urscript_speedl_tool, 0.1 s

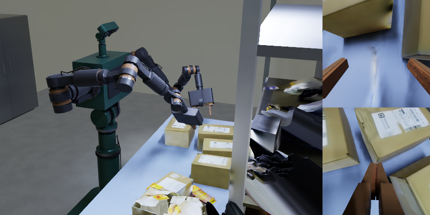R 173 744 1739, 39 80 46, 83 -8 -56, 0. L 251 772 1992, 13 85 -51, -96 24 16, 72. Camera 896, 0 34 94, 100 0 0

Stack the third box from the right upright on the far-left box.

speedl(in_tool([0.029, 0.184, 0.074, -0.40, -0.25, 0.36]), a=5) # right
rq_move(255) # right
speedl(in_tool([0.103, -0.142, 0.086, -0.11, 0.31, -0.16]), a=5) # left
rq_move(1) # left
